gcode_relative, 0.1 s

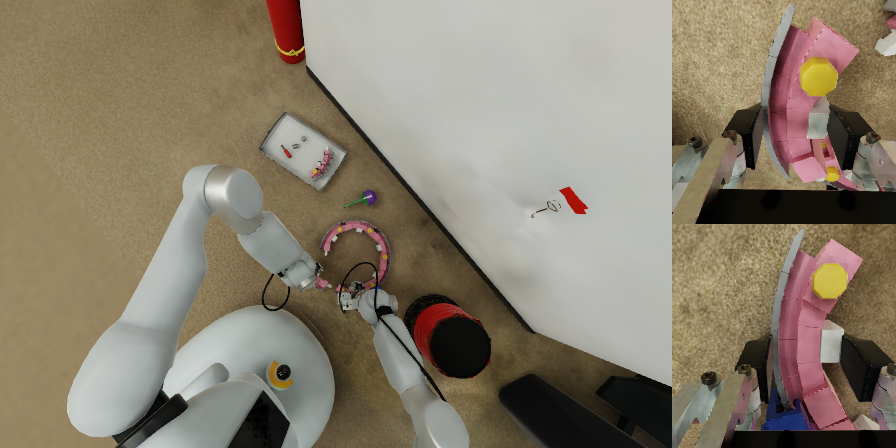R 312 -12 28, -15 11 -98, 64 77 -1, 47. L 248 134 77, -3 -17 -99, 100 -7 -2, 47. Camera 382 164 1267, 4 5 -100, 76 -65 0

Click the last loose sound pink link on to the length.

T1 G91 G1 X-0.2 Y1.1 Z0.3 A0.1 B0.1 C-0.2 S20.7
T2 G91 G1 X2.2 Y-1.5 Z0.2 A0.0 B0.0 C-1.3 S21.2
